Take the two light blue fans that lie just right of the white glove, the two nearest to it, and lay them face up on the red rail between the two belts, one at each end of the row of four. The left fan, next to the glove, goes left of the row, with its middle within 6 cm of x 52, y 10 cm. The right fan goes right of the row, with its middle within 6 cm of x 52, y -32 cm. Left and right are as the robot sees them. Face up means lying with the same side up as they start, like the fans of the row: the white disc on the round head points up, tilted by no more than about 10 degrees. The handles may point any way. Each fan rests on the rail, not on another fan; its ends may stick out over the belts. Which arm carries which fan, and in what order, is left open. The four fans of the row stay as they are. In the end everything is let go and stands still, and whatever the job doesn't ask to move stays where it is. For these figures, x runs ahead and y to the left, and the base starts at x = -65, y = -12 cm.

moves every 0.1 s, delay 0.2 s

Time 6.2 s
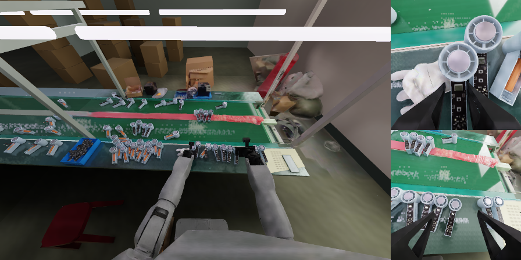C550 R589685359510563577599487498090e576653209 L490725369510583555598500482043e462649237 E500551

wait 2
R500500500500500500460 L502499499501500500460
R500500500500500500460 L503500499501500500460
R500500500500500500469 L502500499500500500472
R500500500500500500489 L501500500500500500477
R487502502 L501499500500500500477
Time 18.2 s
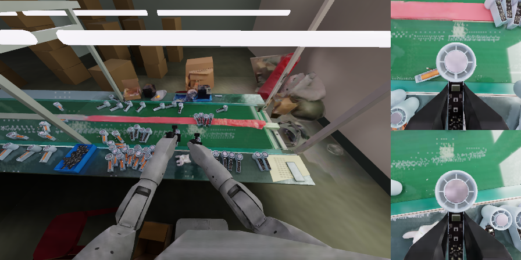C550 R504702380509586550598500482024e550640258 L458700396502582557600499497024e443641258 E500551

R542500508500497499490
R543503507499497499490
R540501508
R539500509500497500490
R525497507
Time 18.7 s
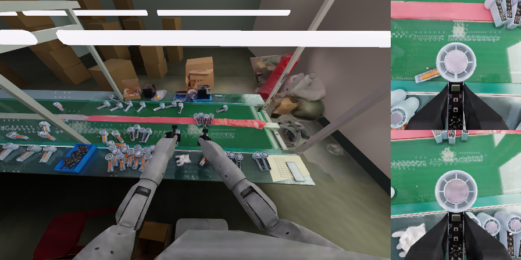C550 R523700383508586550599499486024e563642258 L458700396502582557600499497024e443641258 E500551

R525497507
R529497509501498500490
R534496511501496500490
R527496509
R533496510500499498490
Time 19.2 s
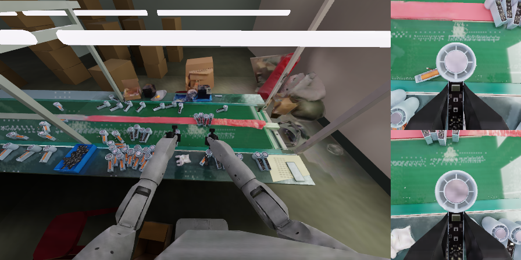C550 R534700386503586551600502492024e573641258 L458700396502582557600499497024e443641258 E500551

R532497510
R534496511501497501490
R539497511e536489509
R545498511500498498490e538487509
R546496513
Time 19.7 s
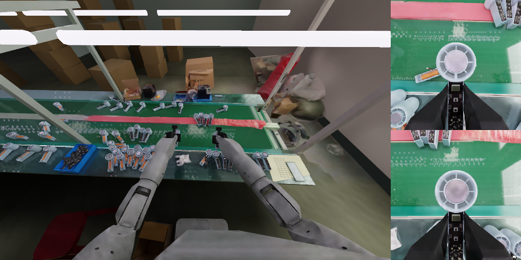C550 R550700389501586551600501496024e585639260 L458700396502582557600499497024e443641258 E500551

R539494513
R528495510501499500490
R518497507e520490507
R517498506e519490507
R511496506
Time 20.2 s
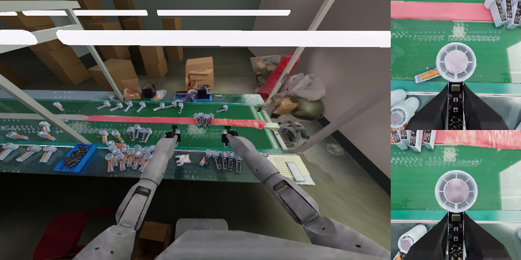C550 R566700392502586551600499497024e597635262 L458700396502582557600499497024e443641258 E500551

R513495507
R511496506
R510497505
R510497505e513491506
R510496505e514490507
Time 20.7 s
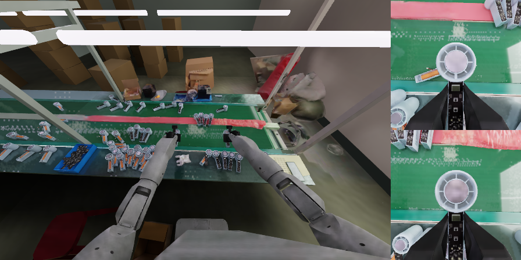C550 R570700393501586551600500498024e601632264 L458700396502582557600499497024e443641258 E500551

R513494507
R513494508
R507495505
R502497503
R500497503
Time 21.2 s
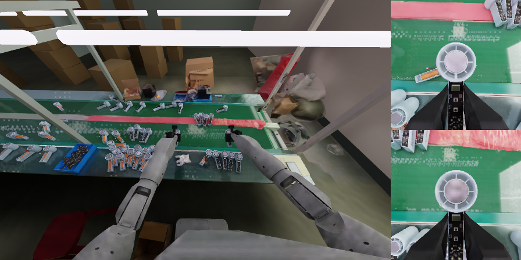C550 R574700394502586551600499497024e605630265 L458700396502582557600499497024e443641258 E500551

R500497503
R500497503
R500497503
R500497502
R501498502
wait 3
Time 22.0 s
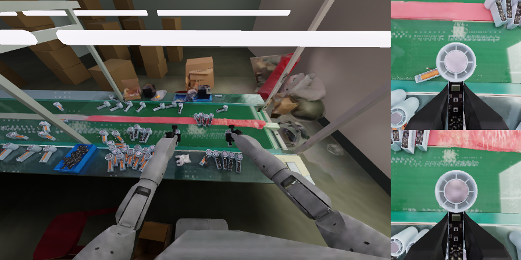C550 R574700395502586551600500497024e605630266 L458700396502582557600499497024e443641259 E500551

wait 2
B506500500
B511500500
B516500500
B519500500
B520500500
B519500500
B519500500
B519500500
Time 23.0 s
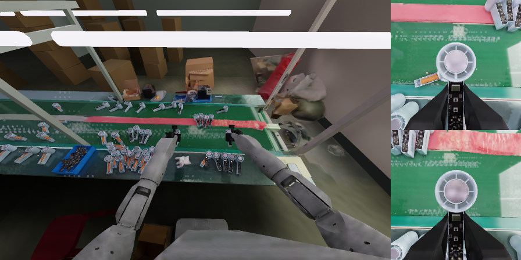C549 R573699397501586551600500498024e606630268 L457700397501582557600499498024e444641259 E500551

B519500500
B520500500
B520500500
B520500500
B519500500
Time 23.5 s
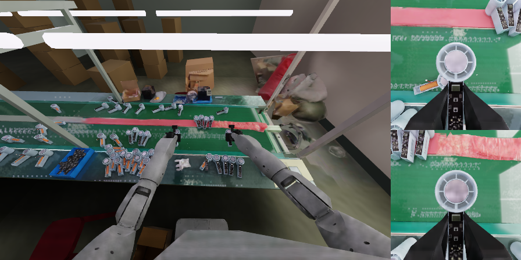C550 R576699396502586551600500497024e607630267 L460700398502582557600499497024e444641260 E500551

B519500500
B519500500
B519500500
B520500500
B520500500
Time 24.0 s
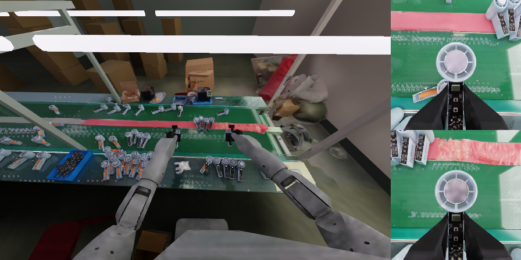C550 R573698392502586551600500497024e603628263 L456698394502582557600499497024e441639257 E500551

B520500500
B520500500
B519500500
B519500500
B519500500
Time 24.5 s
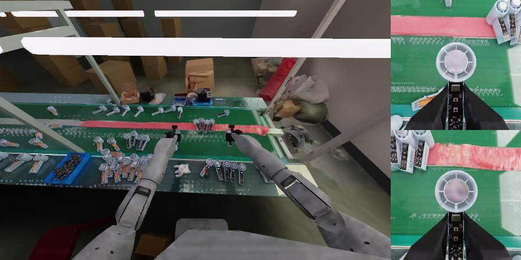C550 R576703395501586551600500498024e608633266 L460704395502582557600499498024e446644257 E500551

B519500500
B519500500
B520500500
B520500500
B520500500
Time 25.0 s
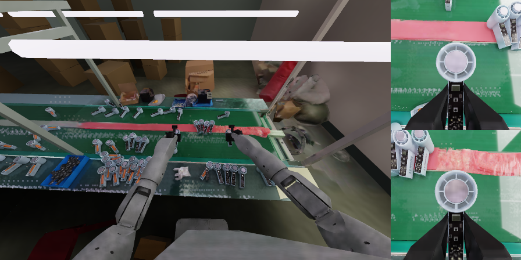C550 R576701394501586551600500498024e607632265 L459702395502582557600499497024e445643257 E500551

B520500500
B519500500
B519500500
B519500500
B519500500
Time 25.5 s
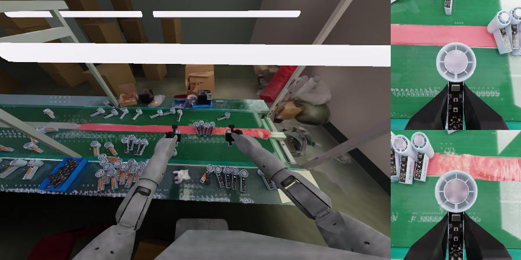C550 R576698393501586551600500498024e608628264 L460698394502582557600499498024e446639256 E500551

B520500500
B520500500
B520500500
B519500500
B519500500
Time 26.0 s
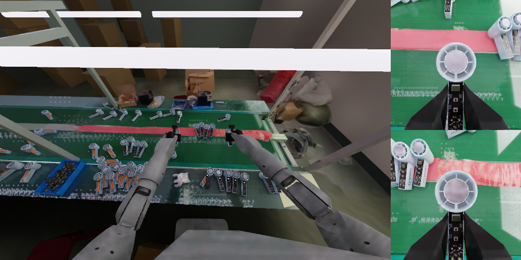C550 R573700396502586551600500497024e604630267 L457700398502582557600499497024e442641260 E500551

B519500500
B519500500
B520500500
B520500500
B520500500
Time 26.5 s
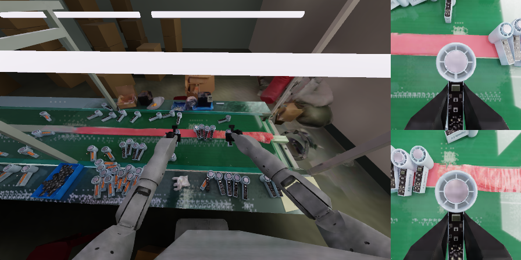C550 R572704392502586551600500498024e603634263 L456704393502582557600499497024e441645255 E500551

B520500500
B519500500
B519500500
B519500500
B519500500
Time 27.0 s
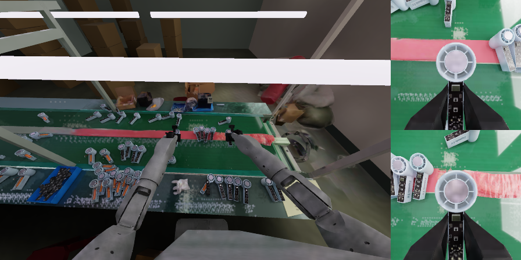C550 R573699397501586551600500499024e607630269 L457700397501582557600499499024e444641259 E500551

B519500500
B520500500
B520500500
B520500500
B520500500
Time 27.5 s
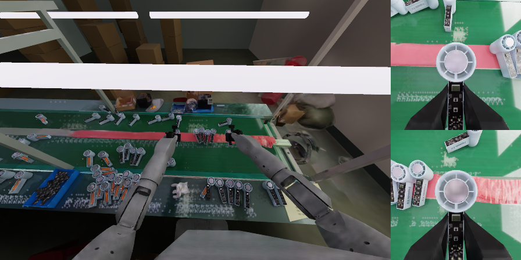C550 R575699394501586551600500498024e606630265 L459700395502582557600499497024e444641257 E500551

B519500500
B519500500
B519500500
B519500500
B520500500
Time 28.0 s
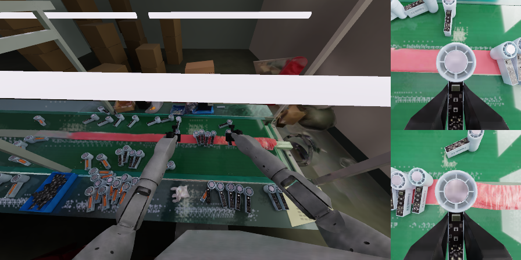C550 R573701394501586551600500498024e606631266 L457701395502582557600499498024e443642257 E500551

B520500500
B520500500
B519500500
B514500500
B509500500
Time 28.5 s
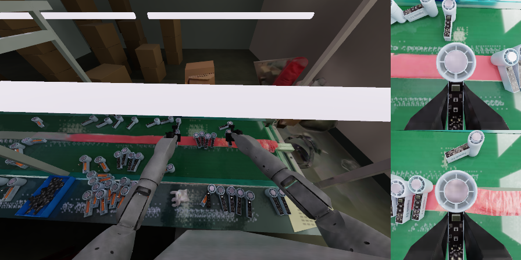C550 R574699396501586551600500498024e605630266 L457700396502582557600499498024e443641258 E500551

hold
hold
hold
hold
R500506507501501500490 L508504508
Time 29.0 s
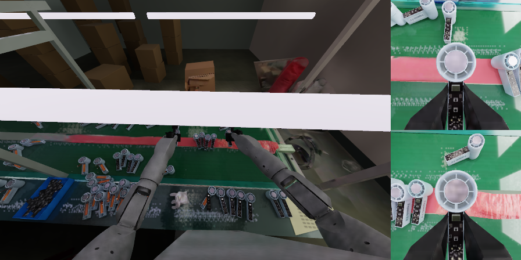C549 R576696397501586551600500498024e607626269 L460696398502582557600499498024e447636261 E500551

R501513514 L516508516
R503521517501502499490 L522513523501502500490
R498524516501502500490 L527519524
R494521511501502500490 L521516519
R494522506 L515519515501501500490
R496521505 L511523511
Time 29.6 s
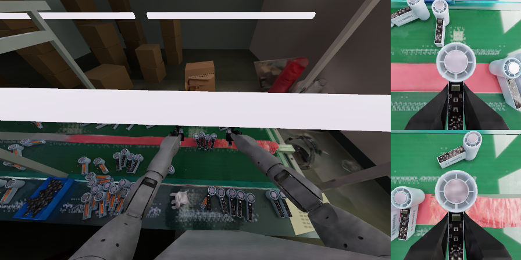C549 R579705403504585553600499494024e601624274 L468704406503582557600499496024e452633269 E500551

R499518504 L505522507
R500515502 L504520503
R498513501 L504517502
R499511502 L504513503
R498508502 L506509503
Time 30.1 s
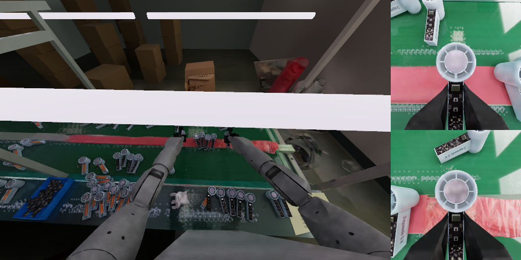C549 R579714404504585553600499494024e595624278 L469714408502582558600500497024e458628277 E500551

R496506501 L504507502
R496505501 L503507501
R498506501 L503508501
R498506501 L503508500
R499505501 L504506500
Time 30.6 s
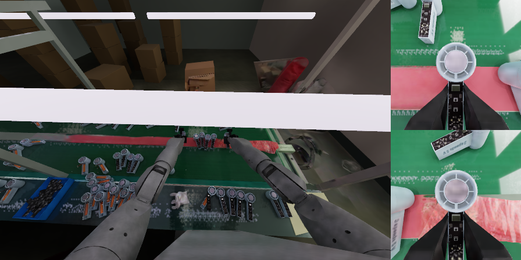C549 R579718405504584553600499494024e591623279 L470718409502581558600500496024e461626280 E500551

R498504500 L504504501
R498502501 L503503500
R498501501 L503501500
L502502499
L502502499
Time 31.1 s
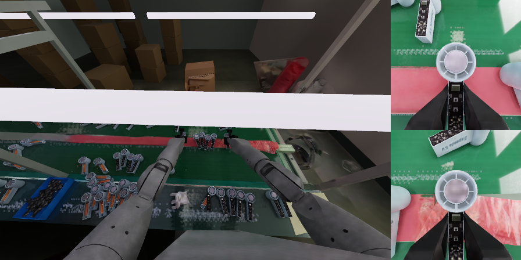C549 R579720405504585553600499493024e590623280 L471719410503581559600499496024e463624282 E500551

R498500500 L502501499
L502501499
L501502499
L501502498
hold
L501501499
hold
R500500500500500500532 L500501499500500500532
R500500500500501500532 L501501499500501500532
R500500500500500500528 L500501499500500500528
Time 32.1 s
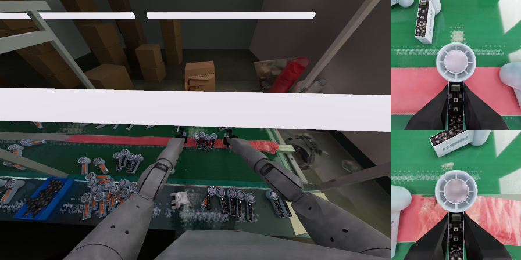C549 R578720405504584553600499494027e589623281 L471719410503581559600500496027e463624282 E500551

R500502498500500500508 L498500500500500500508
R501502497 L498500500
R501503497 L498500500
R501502498
R501501499
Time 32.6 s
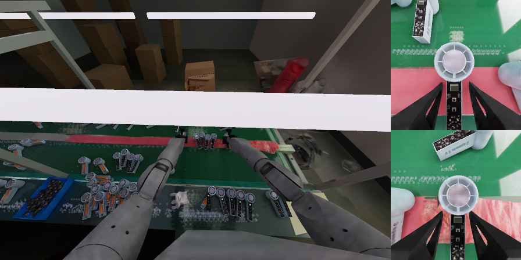C549 R577718406503584555600500494055e590623280 L472719410504581559600499495055e462625282 E500551

R502501499
R501490496 L499488498
R501478494 L500477495
R499466488 L498466488
R506461483 L495463481
R506463478 L495464477
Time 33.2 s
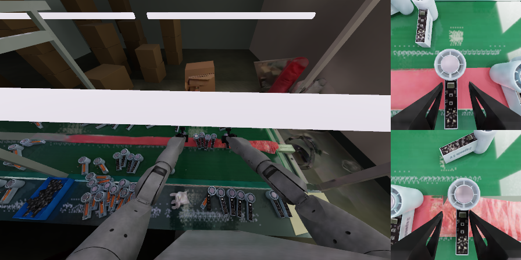C549 R575710404504584554600499494055e596625276 L473711409504581559600500494055e459629275 E500551

R504469475 L497468475
R501477476 L499475478
R500481478 L500480480
R499490487 L500489488
R499498494 L499497494
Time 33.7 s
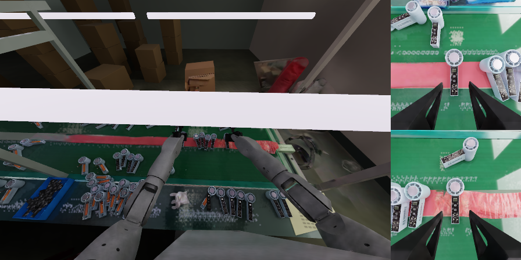C549 R578694395505584555600498493055e608628265 L472695399503581559600500494055e452637262 E500551

R500502498 L499502498
hold
hold
hold
hold
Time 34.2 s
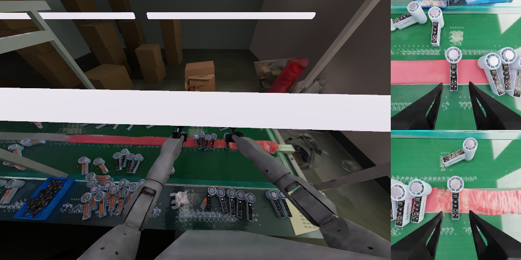C549 R577693393505583555600498494055e610628263 L473694398504581559600500494055e451638259 E500551

hold
hold
hold
hold
hold
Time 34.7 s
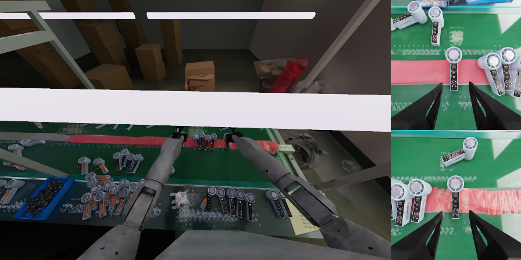C549 R577693393505584555600498494055e610628263 L472694398504581559600500494055e451638259 E500551

hold
hold
hold
hold
hold
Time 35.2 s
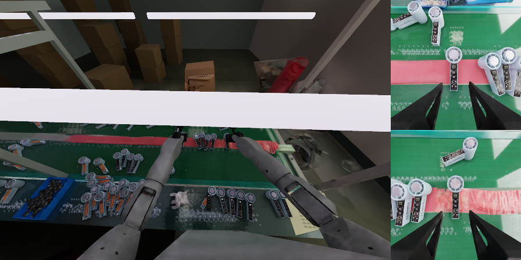C549 R577693393505584555600498494055e610628263 L472694398504581559600500494055e451638259 E500551

done
